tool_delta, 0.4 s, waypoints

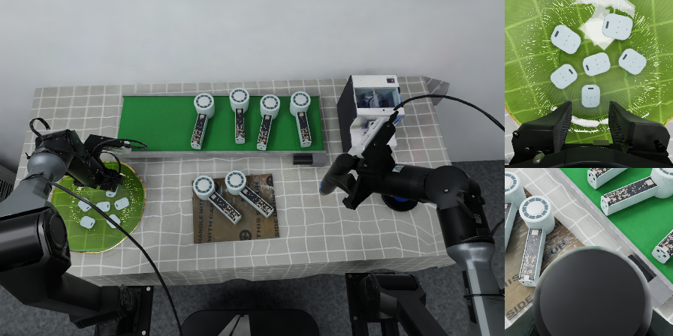R 183 614 248, -56 71 42, 60 0 80, 37. L -365 797 278, -1 100 -1, -98 -1 18, 42. Camera 857, 1 92 38, 100 -1 0

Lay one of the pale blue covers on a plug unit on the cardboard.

R500500500500500500463 L496502549500498500499
